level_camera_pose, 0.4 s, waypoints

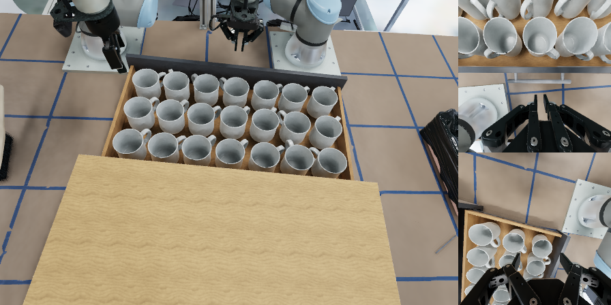R -246 587 610, 10 99 9, -20 -6 98, 87. L 79 662 771, 0 100 0, -100 0 7, 19. Camera 795, 6 87 49, 100 -7 0
R439647402510599509480494598087 L520665443500600500400500507019

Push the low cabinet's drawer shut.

R439647402509599508480494598088 L520674443500600500400500507000
